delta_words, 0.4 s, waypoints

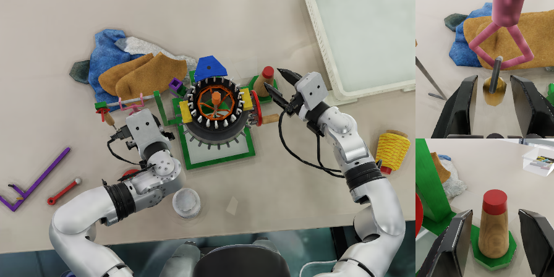R 143 820 349, -65 25 72, 74 0 67, 41. L -141 851 275, -39 47 79, 89 -1 45, 30. Camera 927, 0 96 26, 100 0 0

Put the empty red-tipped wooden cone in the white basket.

R left 16 down 9 away 18 tipaway 0 open 1 L right 0 tipaway 0 open 1
